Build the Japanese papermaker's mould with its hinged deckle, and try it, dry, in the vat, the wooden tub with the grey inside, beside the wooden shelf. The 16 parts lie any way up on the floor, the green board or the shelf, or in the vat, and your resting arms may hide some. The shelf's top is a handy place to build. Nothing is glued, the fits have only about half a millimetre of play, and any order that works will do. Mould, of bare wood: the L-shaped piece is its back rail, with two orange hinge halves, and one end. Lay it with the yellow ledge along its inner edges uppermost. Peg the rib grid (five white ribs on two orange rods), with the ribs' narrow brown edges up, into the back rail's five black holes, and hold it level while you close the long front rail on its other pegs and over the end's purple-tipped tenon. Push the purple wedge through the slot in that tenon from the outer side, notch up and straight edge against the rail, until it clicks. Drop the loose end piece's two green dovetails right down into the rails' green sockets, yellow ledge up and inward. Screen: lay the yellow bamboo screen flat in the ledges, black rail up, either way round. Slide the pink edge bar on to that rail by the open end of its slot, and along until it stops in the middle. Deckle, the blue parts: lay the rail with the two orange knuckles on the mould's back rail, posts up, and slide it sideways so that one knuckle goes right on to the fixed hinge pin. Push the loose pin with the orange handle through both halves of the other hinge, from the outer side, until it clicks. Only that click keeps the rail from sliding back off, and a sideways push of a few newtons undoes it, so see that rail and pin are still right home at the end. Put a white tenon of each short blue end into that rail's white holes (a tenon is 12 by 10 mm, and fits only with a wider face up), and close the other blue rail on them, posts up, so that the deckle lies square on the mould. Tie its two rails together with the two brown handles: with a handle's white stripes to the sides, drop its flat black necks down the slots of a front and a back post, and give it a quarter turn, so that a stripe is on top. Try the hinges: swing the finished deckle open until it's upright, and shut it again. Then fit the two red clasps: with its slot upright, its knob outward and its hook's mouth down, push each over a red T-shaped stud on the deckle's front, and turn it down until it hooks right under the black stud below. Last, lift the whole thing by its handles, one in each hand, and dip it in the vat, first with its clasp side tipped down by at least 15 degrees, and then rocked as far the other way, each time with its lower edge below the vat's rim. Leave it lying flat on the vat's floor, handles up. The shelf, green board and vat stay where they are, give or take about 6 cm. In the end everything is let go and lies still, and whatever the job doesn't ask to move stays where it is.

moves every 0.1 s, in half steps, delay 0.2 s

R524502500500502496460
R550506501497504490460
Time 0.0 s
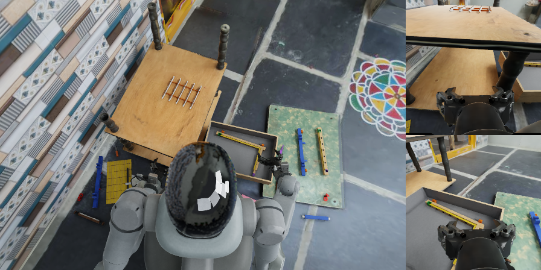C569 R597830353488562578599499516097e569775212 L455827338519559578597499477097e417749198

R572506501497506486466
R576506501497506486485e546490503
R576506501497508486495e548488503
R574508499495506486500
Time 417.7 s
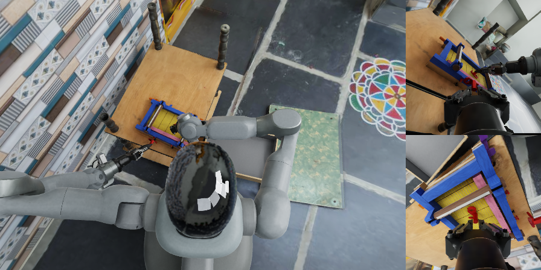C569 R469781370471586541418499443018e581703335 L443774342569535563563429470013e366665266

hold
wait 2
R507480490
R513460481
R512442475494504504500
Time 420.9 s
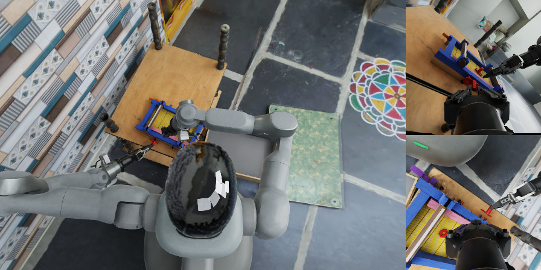C569 R456778352456590505412459476000e579710335 L443781344569534564564429469013e363673268

R500514498 L503502508
R502512498 L506500506
R502508500 L506500502
R502506500
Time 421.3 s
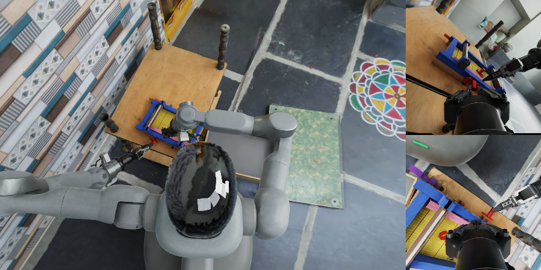C569 R456781352456590505412459476000e579711335 L443782345568535564564430470013e363674268

R504506500
R504504500
R504504500
R504504500
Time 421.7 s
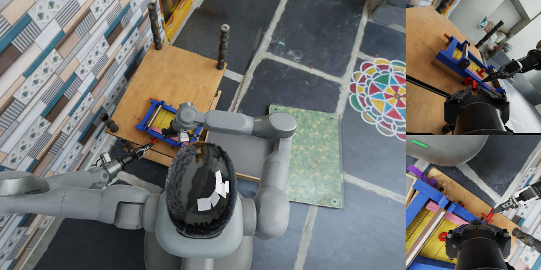C569 R456781352456590505412458476000e579712335 L443782345568535564564430470013e363674268

R504504500
R504504500
R504504500
R504504500
R504504500
R504504500 L500500502
R504504500 L502500504498500500490
R504504500 L502498504
R504504500 L502496506
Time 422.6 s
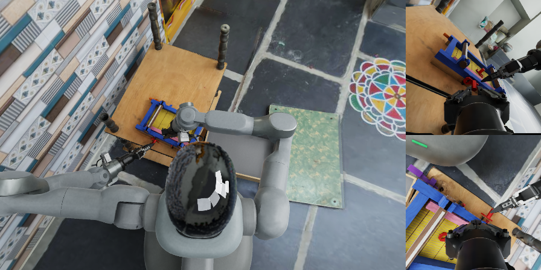C569 R456781352456590505412458476000e579712335 L444782345568536564564429471013e363674268

R504504500 L500498504
R504504500 L498498504
R504504500 L500500504
R504504500
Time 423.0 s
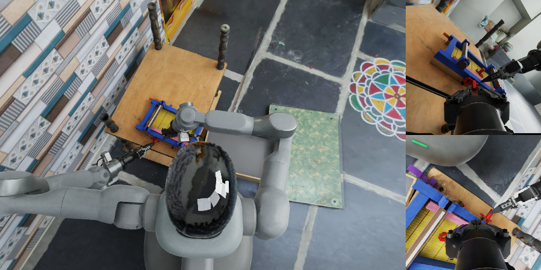C569 R456781352456590505412458476000e579712335 L444782346568536564564429471013e363674268

R504504500
R504504500 L500498502
R504504500
R504504500 L500496502
R504504500 L498498504
R504504500 L498498504
R504504500 L498500504
R504504500 L498500504
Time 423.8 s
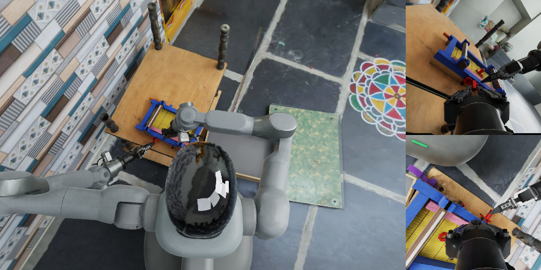C569 R456781352456590505412458476000e579712335 L445782346568536563564429471013e363674268

R504504500 L500500504
R504504500 L500500504
R504504500 L500500500
R504504500
R504504500
R504504500
R504504500
R504504500 L498500500
R504504500 L498500500
R504504500 L498500502
R504504500
R504504500
R504504500 L498500504
R504504500 L498500504
R504504500 L500500504
R504504500 L500500504
R504504500 L502500506
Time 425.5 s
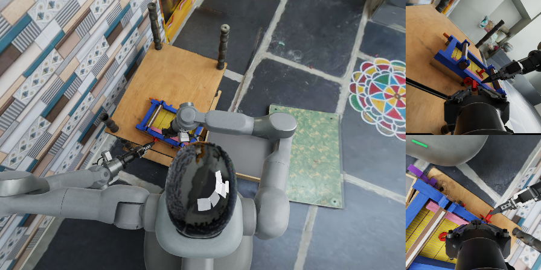C569 R456781352456590505412458476000e579712335 L445782347568536564564429471013e363675268

R504504500 L502500506
R504504500 L502500506
R504504500 L502500506
R504504500 L502500506
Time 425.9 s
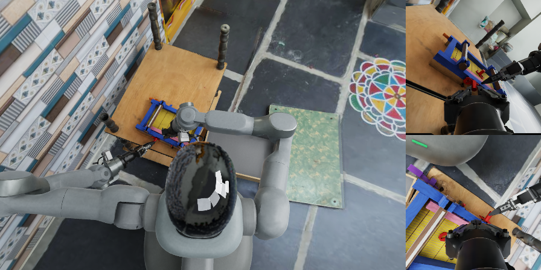C569 R456781352456590505412458476000e579712335 L445782348568536564564429471013e362675268

R504504500 L502500506
R504504500
R504504500
R504504498 L500500500
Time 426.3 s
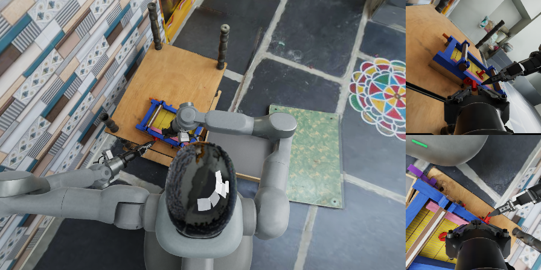C569 R456781352456590505412458476000e579712335 L445782348568536564564429471013e362675268

R504504498
R504504500
R504504500
R504504498 L500502500505500510490
R504504498 L500502498509500517490
R504504500 L502502498509500519490
R504504500 L502502498509500519490
R504504498 L502502498507500518490
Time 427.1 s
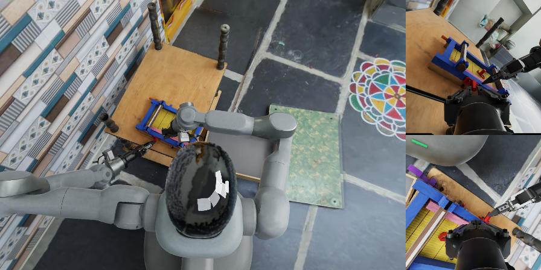C569 R456781352456590505412458476000e579712335 L445782348565539565571438467013e363674268

R504504498 L502502498507500518490
R504504500 L502502498509500517490
R504504500 L502502498507500518490
R504504498 L502502498507500518490
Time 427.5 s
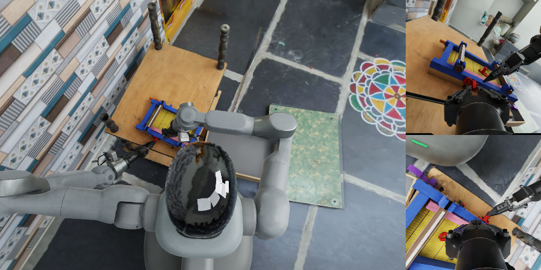C569 R456781352456590505412458476000e579712335 L446783348559543568579450463013e363672268

R504504498 L502500498507500518490
R504504500 L502502498507500516490
R504504500 L504502498509500515490e497508490
R504504498 L504502498509500517490e495510490
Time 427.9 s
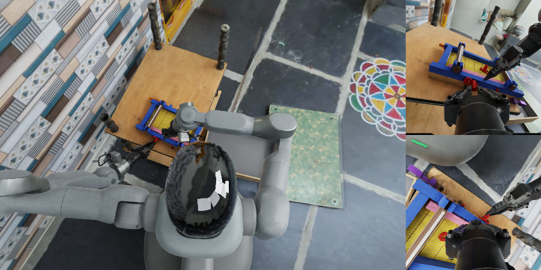C569 R456781352456590505412458476000e579712335 L445783348553547570584463460013e363672268

R504504498 L504502498507498518490
R504504500 L504502498507500516490
R504504500 L504502498507500516490
R504504498 L502502498509500517490
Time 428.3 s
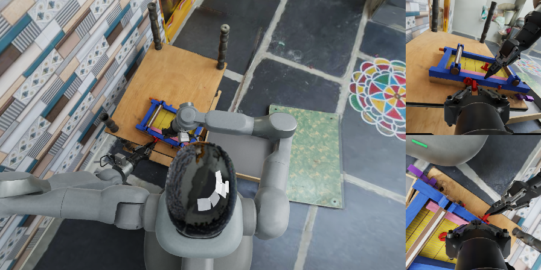C569 R456781352456590505412458476000e579712335 L446784348547549574588478459013e363673268

R504504498 L504502496509500517490
R504504500 L504502496509500519490
R504504500 L504502498509500519490
R504504498 L504502498509500517490
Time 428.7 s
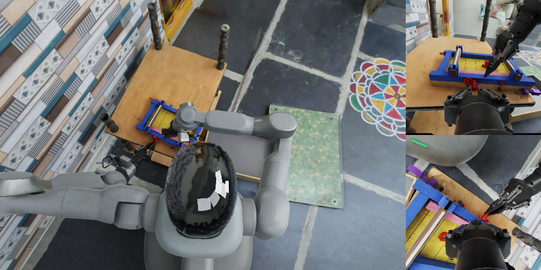C569 R456781352456590505412458476000e579712335 L445785348541549577590491458013e362676269

R504504500 L504502498509500519490
R504504500 L504502498509500519490
R504504498 L504502498509500519490
R504504498 L504502498509502521490
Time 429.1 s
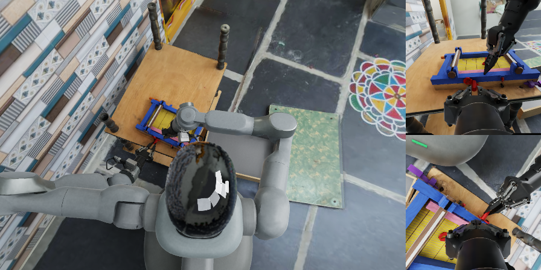C569 R456781352456590505412458476000e579712335 L445785348533549581590509458013e361681270

R504504500 L504502498510502523490
R504504500 L504502498512500523490
R504504498 L504502498511500521490
R504504498 L504502498511500521490
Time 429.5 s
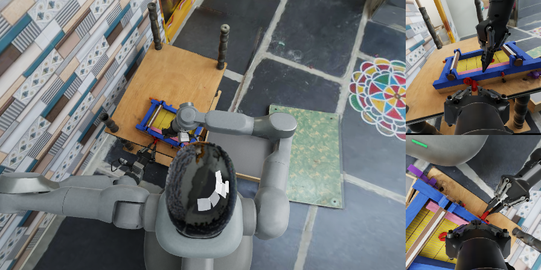C569 R456781352456590505412458476000e579712335 L445786349524547585586530459013e360690272

R504504500 L504502498511500521490
R504504500 L504502498509502521490
R504504500 L504502498509502521490
R504504500 L504502500511500519490
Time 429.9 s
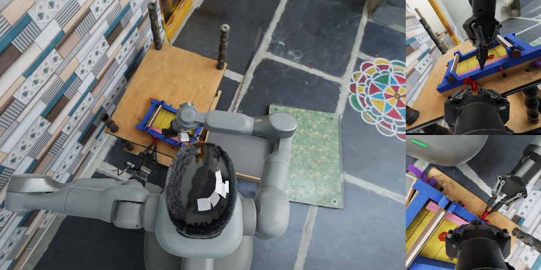C569 R456781352456590505412458476000e579712335 L444787349516544589579548462013e360700273

R504504500 L504502500511500519490
R504504500 L504502498509502519490
R504504500 L504502498509502519490
R504504500 L504502500509502521490
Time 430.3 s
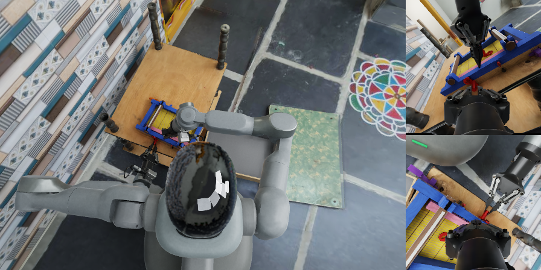C569 R456781352456590505412458476000e579712335 L443787349509539592570563467013e361709273

R504504500 L504502500509502521490
R504504500 L506502498507500510490
R504504500 L504502498
R504504500 L504500498
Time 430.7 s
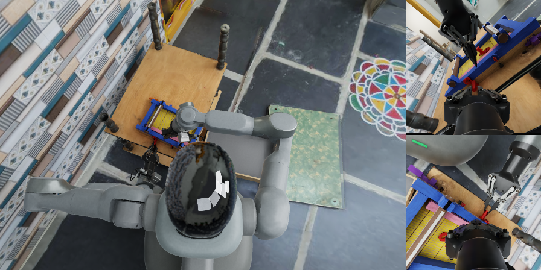C569 R456781352456590505412458476000e579712335 L443788349504534594561573470013e362716274

R504504500 L504500498
R504504500 L504500498
R504504500 L504500498
R504504500 L504500498
R504504500 L504500498
R506482500 L502500500
R506460500 L500502502
R528446502502502500500 L500502502498502500514
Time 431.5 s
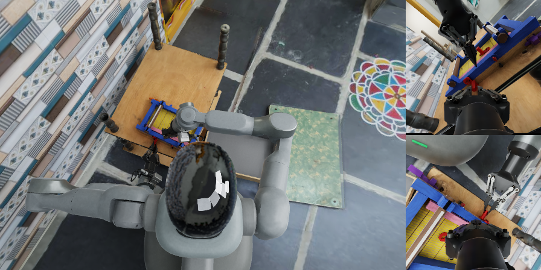C569 R456781352456590504412458476000e580711335 L443788349504533594561573471013e362717274

R550448503504502500500 L500502500498502500514
R550462503 L498500500500500500511
R552472503506502498500 L497492484
R564478500508502495500 L496486466
